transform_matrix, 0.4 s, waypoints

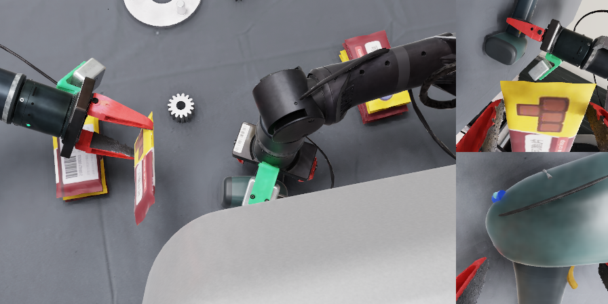R 336 -54 35, -3 2 -100, 51 86 0, 86. L 376 129 164, -39 -84 -37, 18 -46 87, 66. Camera 156 57 785, 27 -6 -96, -22 -98 0
right matrix: -0.859 0.511 -0.033 0.336 0.510 0.860 0.018 -0.054 0.037 -0.001 -0.999 0.035; gripper: 0.086
left matrix: 0.902 0.182 -0.391 0.376 -0.271 -0.465 -0.843 0.129 -0.335 0.867 -0.370 0.164; gripper: 0.066

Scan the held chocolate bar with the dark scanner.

right matrix: -0.860 0.509 -0.042 0.333 0.508 0.861 0.019 -0.051 0.046 -0.005 -0.999 0.024
left matrix: 0.903 0.182 -0.390 0.376 -0.270 -0.466 -0.843 0.129 -0.335 0.866 -0.371 0.164; gripper: 0.025
